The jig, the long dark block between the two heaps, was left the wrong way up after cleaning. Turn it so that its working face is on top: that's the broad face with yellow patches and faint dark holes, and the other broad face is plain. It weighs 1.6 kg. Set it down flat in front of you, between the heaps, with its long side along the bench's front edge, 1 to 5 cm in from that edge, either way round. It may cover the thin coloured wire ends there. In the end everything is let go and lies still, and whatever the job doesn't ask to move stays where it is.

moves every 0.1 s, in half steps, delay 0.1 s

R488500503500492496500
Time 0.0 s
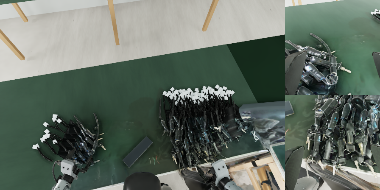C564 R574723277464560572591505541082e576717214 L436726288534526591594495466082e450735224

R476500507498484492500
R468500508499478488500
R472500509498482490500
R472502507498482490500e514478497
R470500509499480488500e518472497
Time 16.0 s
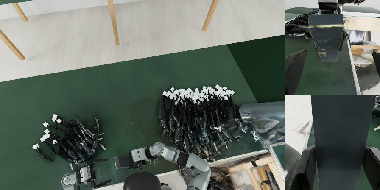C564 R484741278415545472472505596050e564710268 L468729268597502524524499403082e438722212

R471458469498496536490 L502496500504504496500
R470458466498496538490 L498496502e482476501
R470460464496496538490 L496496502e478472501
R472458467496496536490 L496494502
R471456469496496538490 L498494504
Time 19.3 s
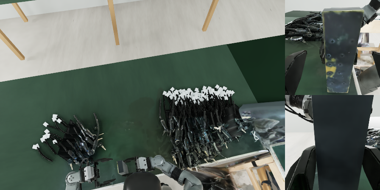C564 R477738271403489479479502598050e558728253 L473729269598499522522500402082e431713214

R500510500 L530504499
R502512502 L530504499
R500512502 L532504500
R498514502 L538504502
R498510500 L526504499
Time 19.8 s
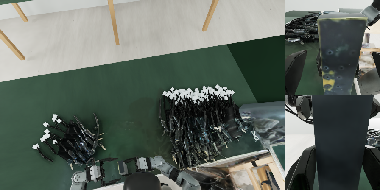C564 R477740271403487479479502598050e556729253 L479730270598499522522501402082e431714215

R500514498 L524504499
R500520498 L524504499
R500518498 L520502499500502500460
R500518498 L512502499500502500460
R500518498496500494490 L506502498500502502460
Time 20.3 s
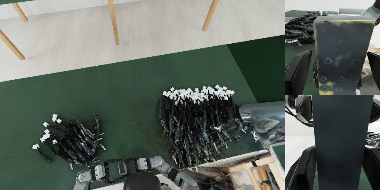C564 R477740271404484478478500598050e554730252 L483730270598500522522500402059e431715216

R500518500496500494490 L504500496500502500460
R500518500496500494490 L504500496500502500460
R500518498496500494490 L504500496500502500460
R500518498498500492521 L504500496
R500518498498500492521 L504500496
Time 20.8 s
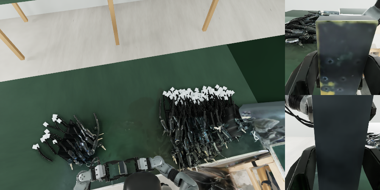C564 R477740271404483478478499598051e554730252 L483730270597500522522500403050e431715216

R500520498496498492518 L502498496
R504536494493498486500 L502498496
R506530494495498488500
R504518494496498492500
R502510496
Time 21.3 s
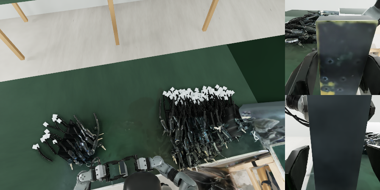C564 R477741271404484479479500598069e554730252 L484731270598500522522500402050e431715216

R512502503 L502500500500502502490
R524498509 L506500500500502504490
R531496514 L508500502500500506490
R531492516 L510500502500500506490
R533490516 L510500504500498506490
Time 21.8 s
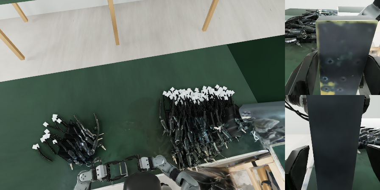C564 R480742272403486478478501597069e556729252 L485731270598502521521500402050e431714216

R527490513 L506500504
R525490515502504502500 L508500504498498506490
R525490515502506500500 L510500506498498508490
R531490520500508500500 L512500507498500510490
R531488520500510500500 L512500507500500508490
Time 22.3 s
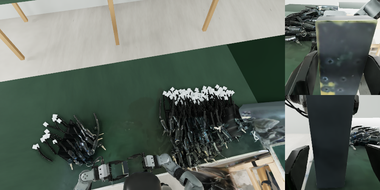C564 R487742274403487480479501598069e560728252 L487731270598507521521500402050e430713217

R531488520498510498500 L512500507500498508490
R531490520500510498500 L512500507500498508490
R531490522500508498500e519494489 L512500507500498510490
R529490521500508498500 L512500507500498508490
R531488524500510496500 L514502507500498510490
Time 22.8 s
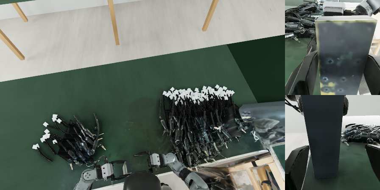C564 R493741277402489485485502599069e565726250 L489731271597513520520500402050e429711218

R531490522500510496500 L516502509497498512490
R531488524500510498500 L518504509497498512490
R529486525500510498500 L518504509497498512490
R531488526500510496500 L518504509499498512490
R531488524500510496500 L518504507499498512490
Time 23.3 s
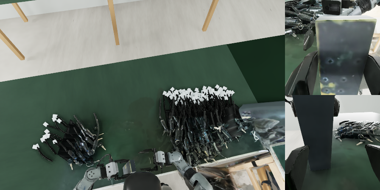C564 R499739281401493490490503599069e569724249 L493732271596522520520500402050e428710221

R531488524500512496500 L518504509499498512490
R525488521500510498500 L514502509498498510490
R525488523500510498500 L514504509498498510490
R527486527500510498500 L513504511498496510490
R531486530500510496500 L518506509499496512490
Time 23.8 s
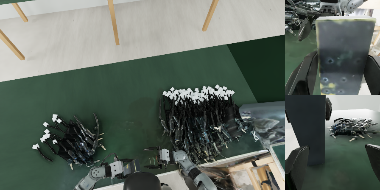C564 R505738284400496496496504600069e572721248 L496733272594530518519500402050e427709225

R531484530500510496500 L518506509499496514490
R529484529502512496500 L517506511497496514490
R529482529502512498500 L517506511497496512490
R529484527502510498500 L515506511498496510490
R529484529500510496500 L515508511499496512490
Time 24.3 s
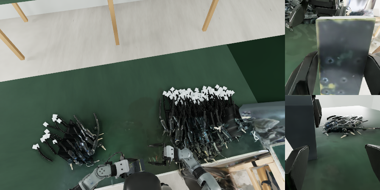C564 R510736289400499502502504600069e575718248 L500735272590540517519500402050e427709231

R530484532500512496500 L517508511497496512490
R530482534502512496500e508490496 L519510511497496514490
R528480533502512496500 L519510511497496512490
R528482533502512496500 L517510511497496512490
R529484529502510494500 L517510511499496512490
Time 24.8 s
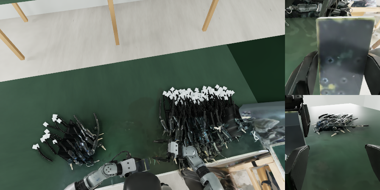C564 R515735294400503509509505599069e577716248 L504738273585550516518499402050e429712239

R523484525502510498500 L514506509500496510490
R525482529502510496500 L514508509500496510490
R527480531502510496500 L515508511499498512490
R530480536502512496500 L519510511499498512490
R530480538502512496500 L519512513499498512490
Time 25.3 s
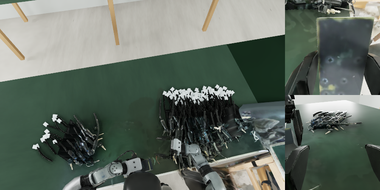C564 R519733298401506513514505599069e578713249 L507741273579559514519499402050e432714247

R528480537502512496500 L521510513499496512490
R526480533502512496500 L519508513499496512490e526500543
R526480533502512496500 L517510513499498512490e528498543
R528476535502512496500 L519512513499498512490
R528476537502512496500 L521514515499496512490
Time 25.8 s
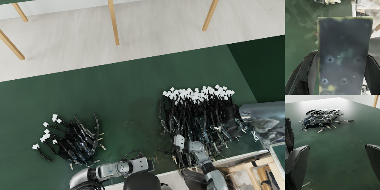C564 R523731303402510518519505598069e579711250 L510745274571569512518499402050e439716256

R530476538502514496500 L521512517501496514490
R528476537502514496500 L521510517501498514490
R528474537502514494500 L521514517499498516490
R528474537502512494500 L521516517499496514490
R528474539504512496500 L521516519501496516490e536484536
